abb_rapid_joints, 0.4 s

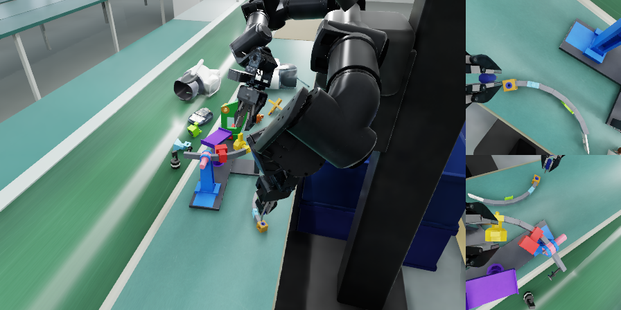R joints 104 -147 -86 -127 -115 48 -51, 276 35 224, 20 40 -89, 89 -46 0, 29. L joints -9 90 -64 -148 62 48 29, 154 276 103, 25 -11 -96, -79 -59 -14, 13. Camera 52 989 788, 21 -79 -57, -97 -26 0
T_ROB_R: MoveAbsJ [104.2,-146.5,-85.7,-126.7,-115.1,47.7,-50.6], vmax, fine, tool0;
T_ROB_R: g_MoveTo 28.9;
T_ROB_L: MoveAbsJ [-9.1,89.7,-63.7,-147.9,61.9,48.3,29.5], vmax, fine, tool0;
T_ROB_L: g_MoveTo 13.0;

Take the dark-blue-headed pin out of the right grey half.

T_ROB_R: g_MoveTo 29.4;
T_ROB_L: MoveAbsJ [-18.5,72.6,-65.7,-147.4,48.6,83.7,23.0], vmax, fine, tool0;
T_ROB_L: g_MoveTo 0.5;
